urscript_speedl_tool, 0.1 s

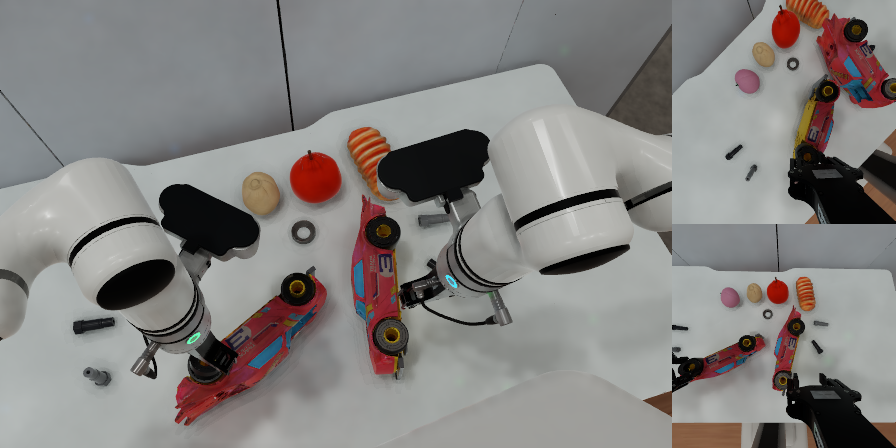R 111 576 201, -5 98 17, 96 0 28, 46. L -152 618 140, -4 100 2, 88 4 -48, 37. Camera 748, 0 89 45, 100 0 0

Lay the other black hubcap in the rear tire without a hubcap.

speedl(in_tool([0.000, 0.000, 0.000, 0.00, 0.00, 0.00]), a=5) # right
rq_move(66) # right
speedl(in_tool([-0.004, -0.005, 0.009, 0.00, 0.28, -0.04]), a=5) # left
rq_move(255) # left
